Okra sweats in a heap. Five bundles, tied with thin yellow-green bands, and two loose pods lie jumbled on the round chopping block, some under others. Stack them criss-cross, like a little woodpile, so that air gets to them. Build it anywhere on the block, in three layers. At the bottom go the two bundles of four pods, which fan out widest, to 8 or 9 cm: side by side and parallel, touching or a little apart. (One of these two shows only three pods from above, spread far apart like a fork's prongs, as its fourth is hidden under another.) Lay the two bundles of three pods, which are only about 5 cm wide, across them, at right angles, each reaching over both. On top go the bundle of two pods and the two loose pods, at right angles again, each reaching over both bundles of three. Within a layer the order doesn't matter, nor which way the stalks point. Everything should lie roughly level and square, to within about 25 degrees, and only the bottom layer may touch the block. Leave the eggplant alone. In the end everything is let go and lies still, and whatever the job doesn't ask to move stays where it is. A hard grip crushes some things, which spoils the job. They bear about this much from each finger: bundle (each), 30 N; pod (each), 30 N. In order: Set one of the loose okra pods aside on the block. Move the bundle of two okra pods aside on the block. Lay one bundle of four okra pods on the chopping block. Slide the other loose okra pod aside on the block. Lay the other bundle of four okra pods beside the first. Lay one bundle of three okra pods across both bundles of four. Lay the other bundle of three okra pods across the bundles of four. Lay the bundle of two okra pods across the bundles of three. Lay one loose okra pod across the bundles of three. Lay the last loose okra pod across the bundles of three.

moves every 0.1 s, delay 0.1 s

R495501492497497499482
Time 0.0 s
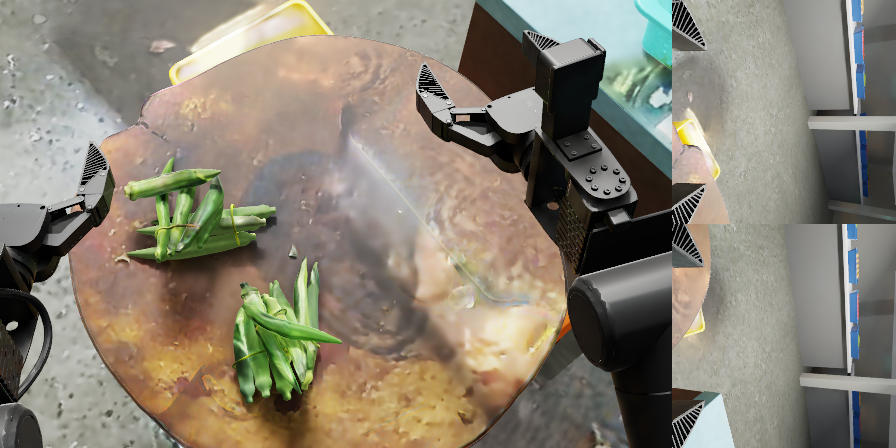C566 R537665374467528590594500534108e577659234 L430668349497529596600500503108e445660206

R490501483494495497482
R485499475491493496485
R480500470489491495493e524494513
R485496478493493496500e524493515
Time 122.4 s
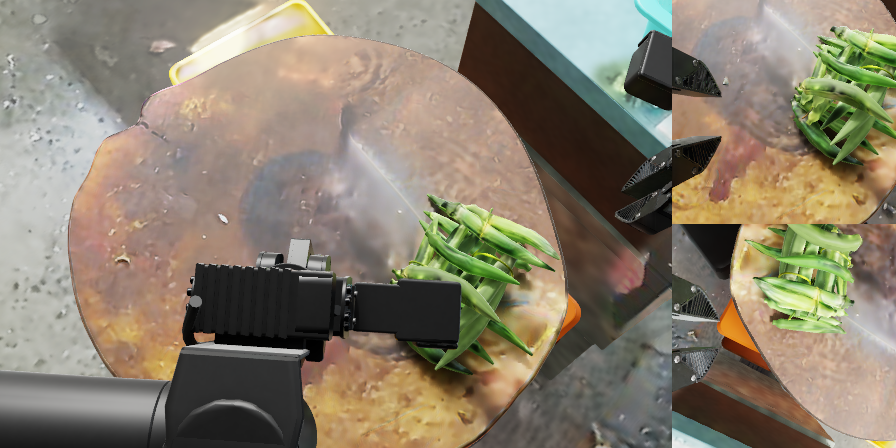C566 R576676331476597510538501592025e634585262 L495678308506596527495528404038e424620262

L467497500491490501500
L471496502494491501500
L472496502494492501500
L471497501492491501500
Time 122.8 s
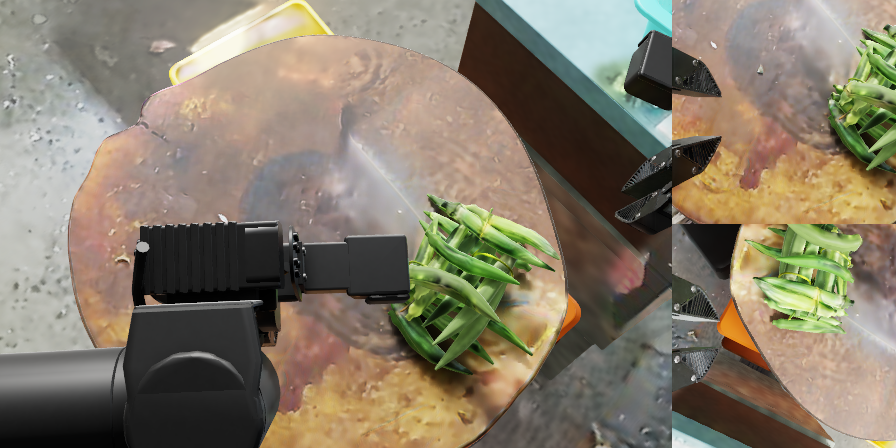C566 R576676331476597510538501592025e634585262 L482677307501599514508514401038e420617261

L472496503493491501500
L484497503497495500500
L487497502498497500500e492489499
L486498499496496500500e491486500
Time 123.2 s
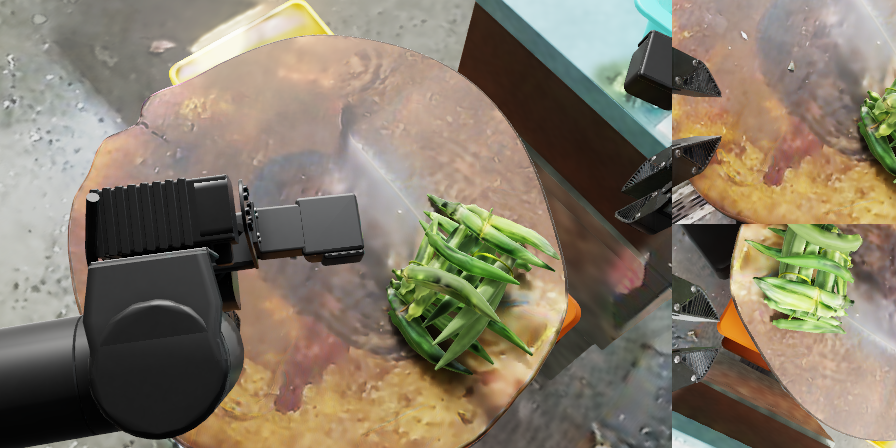C566 R576676331476597510538501592025e634585262 L475677307500600507515507401038e417615260

L485495502497496500500
L488498502498497500500
L490498502498497500500
L491499500498497500500e495488501
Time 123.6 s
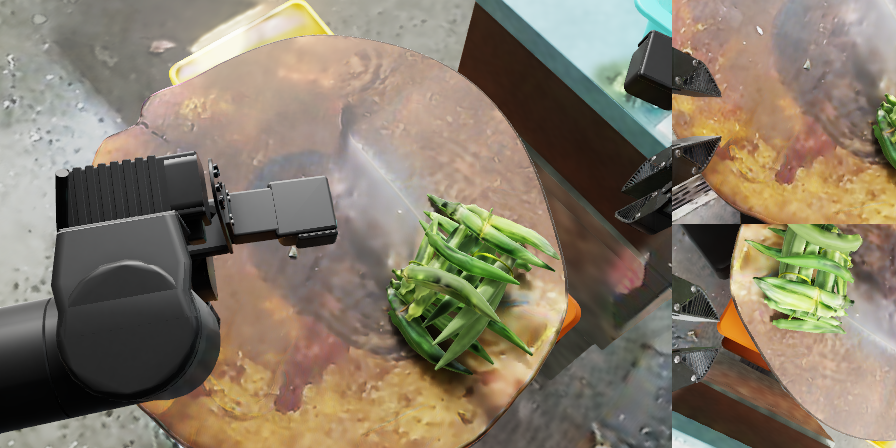C566 R576676331476597510538501592025e634585262 L471676307500600503519503402038e414611260

L491498501499498500500e494486502
L491496502499498500500
L492497501
L495498501
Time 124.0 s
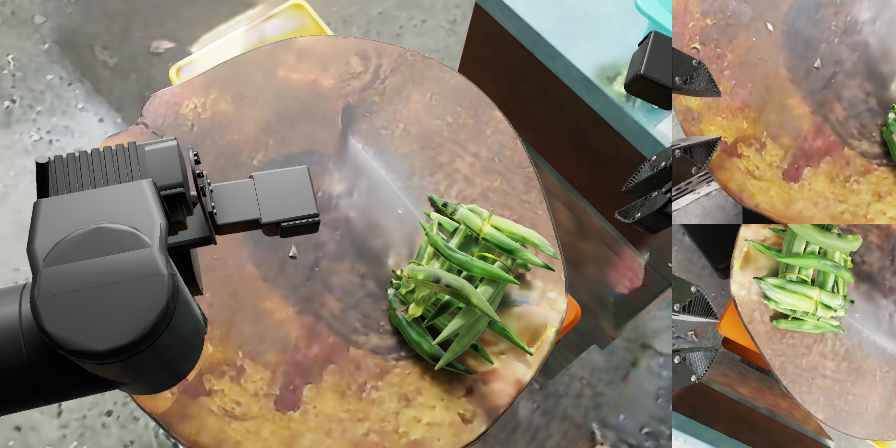C566 R576676331476597510538501592025e634585262 L468676307500600500522500402038e413609260

L498499501
hold
Le500495502
Le500495502
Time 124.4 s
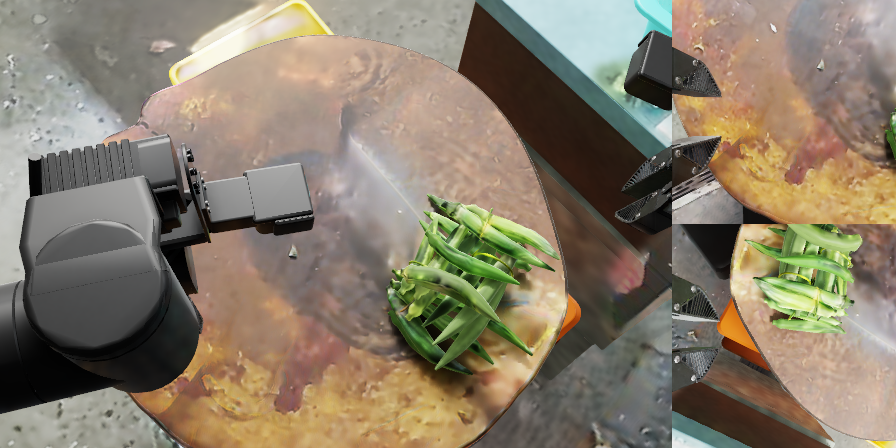C566 R576676331476597510538501592025e634585262 L468676307500600500522500402038e412608260

L498497502
hold
hold
hold
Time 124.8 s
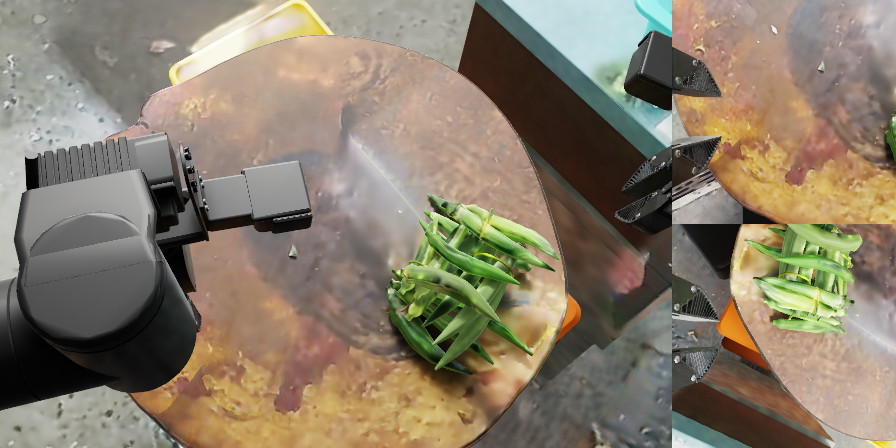C566 R576676331476597510538501592025e634585262 L467676307500600501522501402038e412607260

hold
hold
hold
hold
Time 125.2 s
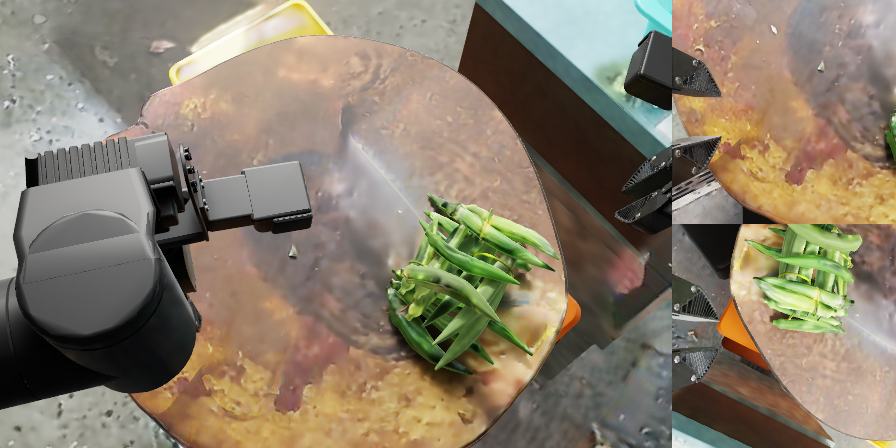C566 R576676331476597510538501592025e634585262 L467676307500600501522501402038e412607260

hold
hold
hold
hold
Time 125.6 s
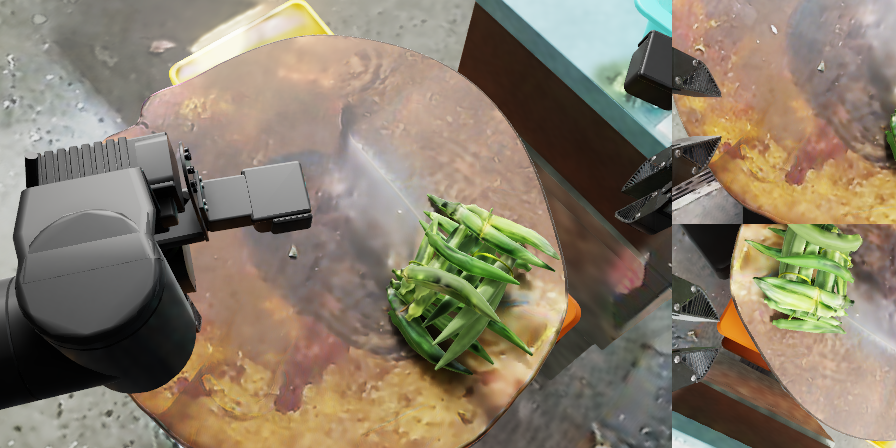C566 R576676331476597510538501592025e634585262 L467676307500600501522501402038e412607260

hold
hold
hold
hold
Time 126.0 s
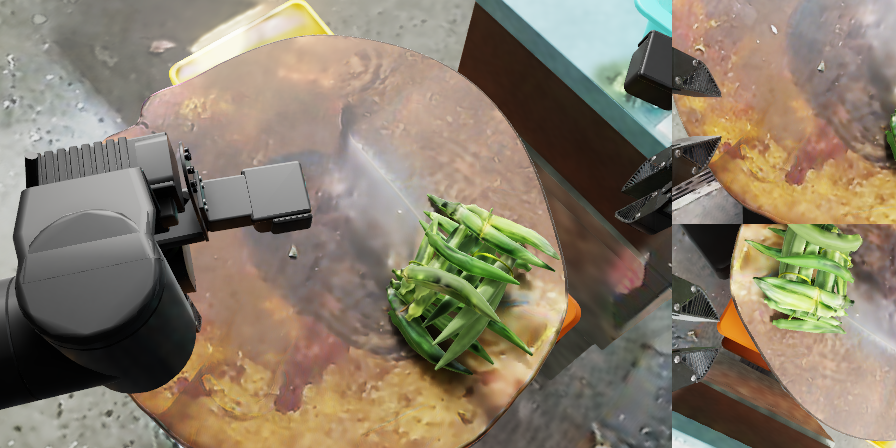C566 R576676331476597510538501592025e634585262 L467676307500600501522501402038e412607260

hold
hold
hold
hold
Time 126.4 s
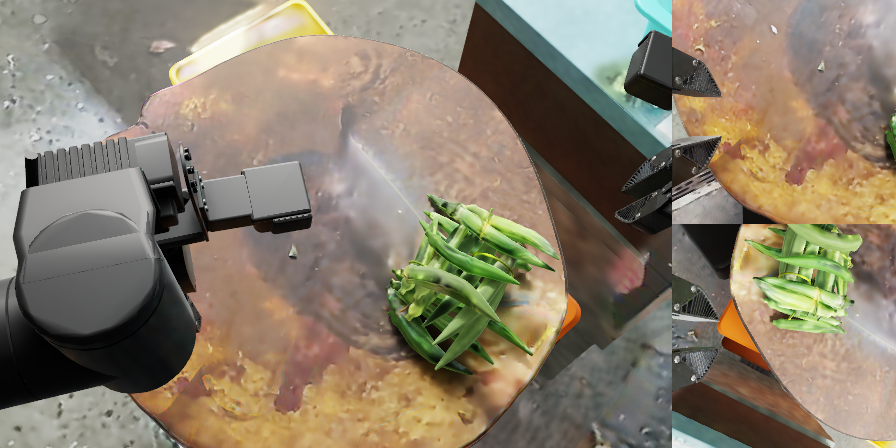C566 R576676331476597510538501592025e634585262 L467676307500600501522501402038e412607260

done
